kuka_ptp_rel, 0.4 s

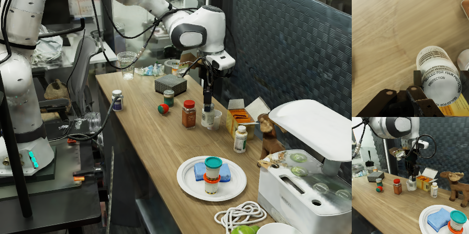R joints 7 20 -10 -111 5 131 14, 621 -23 141, 1 2 -100, 35 94 2, 40. Camera 229 -1097 745, 22 84 -50, 97 -24 1

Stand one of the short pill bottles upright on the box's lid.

PTP_REL {A1 3.69, A2 -2.48, A3 2.40, A4 3.09, A5 -1.10, A6 -5.13, A7 6.97}
GRIP(19.6)
